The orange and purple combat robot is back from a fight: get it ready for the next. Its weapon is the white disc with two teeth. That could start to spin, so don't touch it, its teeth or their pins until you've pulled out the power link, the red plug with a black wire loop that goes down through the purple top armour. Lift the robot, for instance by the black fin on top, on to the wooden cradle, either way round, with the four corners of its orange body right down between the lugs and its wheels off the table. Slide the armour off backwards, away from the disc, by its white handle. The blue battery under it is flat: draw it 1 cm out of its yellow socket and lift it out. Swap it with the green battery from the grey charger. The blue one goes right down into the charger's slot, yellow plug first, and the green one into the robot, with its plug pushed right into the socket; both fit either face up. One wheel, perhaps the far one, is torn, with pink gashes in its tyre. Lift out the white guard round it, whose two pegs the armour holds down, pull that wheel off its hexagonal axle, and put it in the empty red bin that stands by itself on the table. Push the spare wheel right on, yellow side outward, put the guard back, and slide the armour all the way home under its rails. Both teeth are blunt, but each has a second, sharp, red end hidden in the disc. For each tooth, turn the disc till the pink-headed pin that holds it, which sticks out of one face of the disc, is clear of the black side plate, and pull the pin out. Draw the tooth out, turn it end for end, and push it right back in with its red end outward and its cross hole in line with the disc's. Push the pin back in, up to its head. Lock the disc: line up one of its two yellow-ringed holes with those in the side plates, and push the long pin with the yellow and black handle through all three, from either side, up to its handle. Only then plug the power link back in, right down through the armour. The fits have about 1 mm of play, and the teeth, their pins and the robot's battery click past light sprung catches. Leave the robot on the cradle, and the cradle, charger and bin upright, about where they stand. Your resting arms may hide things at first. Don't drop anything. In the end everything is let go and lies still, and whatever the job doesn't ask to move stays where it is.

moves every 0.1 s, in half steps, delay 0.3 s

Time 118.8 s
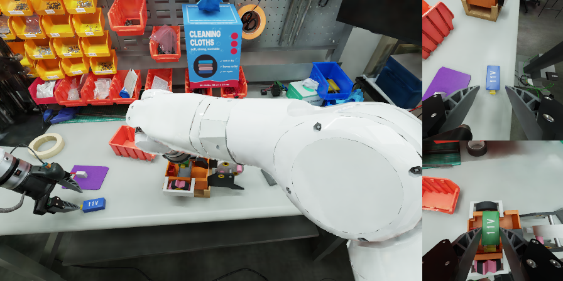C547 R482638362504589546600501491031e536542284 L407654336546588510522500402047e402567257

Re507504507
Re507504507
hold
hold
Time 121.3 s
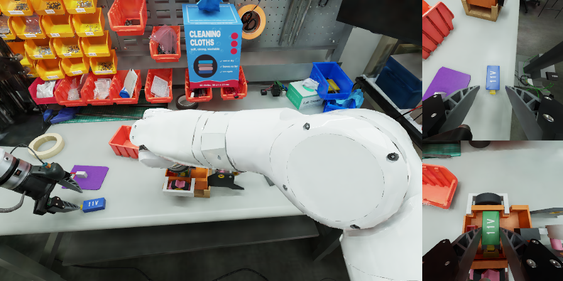C547 R481647361503588547600500493031e536546287 L407654336546588510522500402047e402567257

R502508500
hold
hold
hold
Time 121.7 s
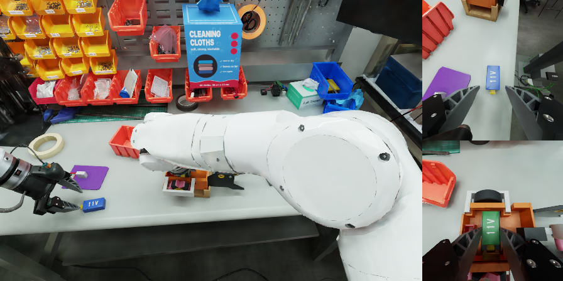C547 R481649361503588547600500493031e536547288 L407654336546588510522500402047e402567257

R500500496
R499502490
R498500486
R498500484
R498500484
R498500486
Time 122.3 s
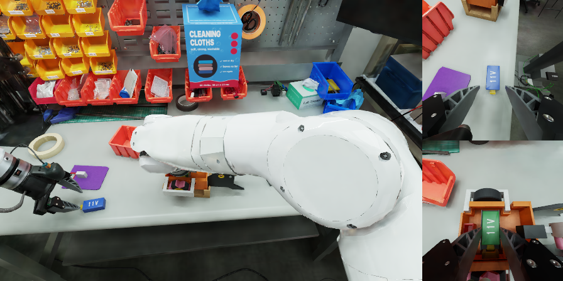C547 R482649360503588547600500493032e536546287 L407654336546588510522500402047e402567257

R497500492
hold
hold
hold
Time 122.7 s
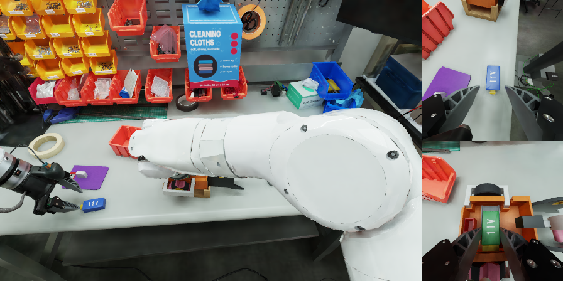C547 R481649357503588547600500493032e536545286 L407654336546588510522500402047e402567257

hold
hold
R498500498502498500514
R500500498502498500511
R500500498500500500510
R503500504
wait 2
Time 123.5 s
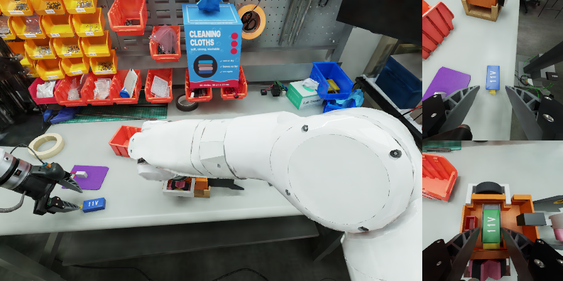C547 R481649357503588547600500493041e536545286 L407654336546588510522500402047e402567257

R501474490 L504494500496500514500
R500448480 L510490501495500528500
R512432481503510508540 L520484504494504534500
R528436483504520515540 L518488500492504533500
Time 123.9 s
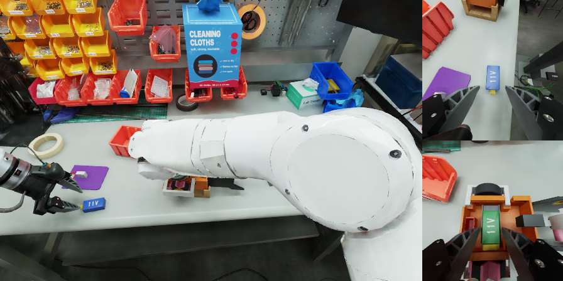C547 R482648356504588547600500493042e538543285 L406654335543590509523499403047e403564257

R525458491503516510528 L514494500495502522500
R535468492504518513509 L514496500495502522500
R554468490506524519500 L510498499494500530500
R543472495504518515500 L516494502495504522500
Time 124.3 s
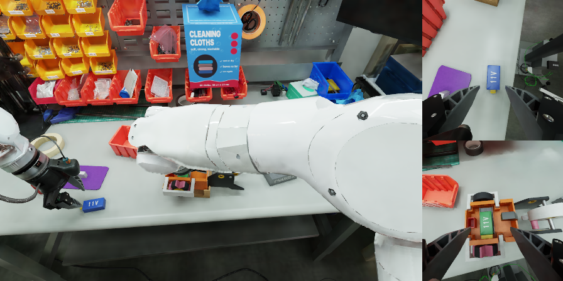C547 R485636354502587549598507484081e545536281 L410651337523597505522500402047e407556258

R547482494502518514500 L514496500495502522500
R559482493504524519500 L510498499492500531500
R551486496502520514500 L516496502495504524500
R549494494502518514500 L514498502495502522500
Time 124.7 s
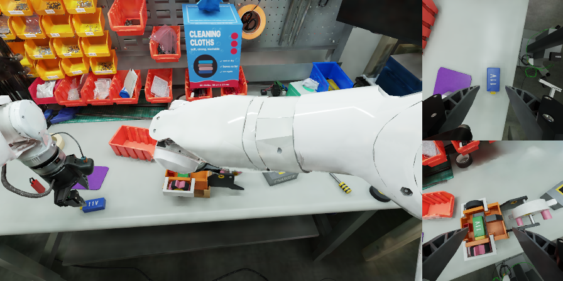C547 R494631352499585552594519470083e555532278 L411651337506600501523500403047e413551261

R561492493504524519500 L510498501494500530500
R553494494502518514500 L514500502495502524500
R551498494502518514500e562506491 L514502500493502523500
R563500496504524521500 L512502499492500529500
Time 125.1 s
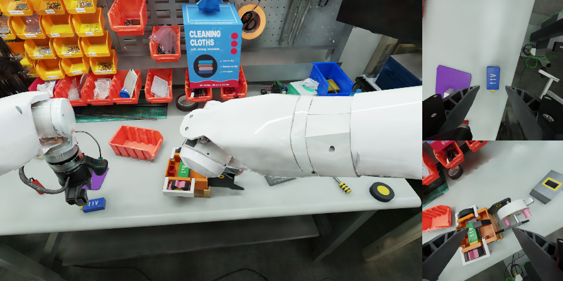C547 R504628352498584554586529458083e565530275 L414650337489599498522501402047e419547265

R549500496502518516500 L514502500493502521500
R549504494502518516500 L514504500493502521500
R561502495504522521500 L512502501492500529500
R553506494500518514500 L514502502495502524500
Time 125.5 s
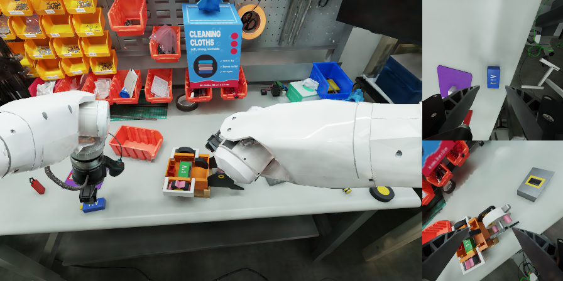C547 R516628351495582557574541446083e580531272 L417650338470595494521500402047e431545272

R551506494500518516500 L510504501495502524500
R563506496503524523500 L510506501492500529500
R553506496502518516500 L512508501493502521500
R549508494500518516500 L506508503495502522500
